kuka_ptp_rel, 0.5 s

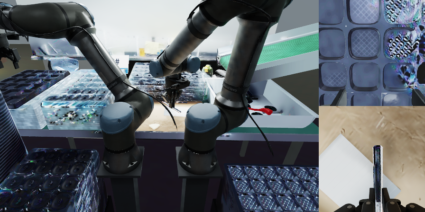R joints -55 -84 -139 -46 89 177, 360 -63 56, -1 -1 -100, -62 79 0, 12. L joints -22 -128 -49 -92 92 74, 407 798 251, 0 0 -100, -12 -99 0, 88. Camera -563 -8 560, 88 1 -48, 1 -100 0

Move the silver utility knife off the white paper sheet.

R: PTP_REL {A1 10.80, A2 3.08, A3 -4.83, A4 1.68, A5 0.01, A6 3.52}
R: GRIP(0.0)
